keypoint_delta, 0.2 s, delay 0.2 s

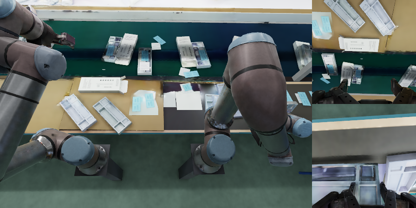R 618 847 443, 4 74 67, -100 0 5, 55. L -380 494 545, -1 86 50, -100 1 -4, 88. Camera 930, 2 87 49, 100 -2 0

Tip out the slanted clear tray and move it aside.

R500569437467403566547401564
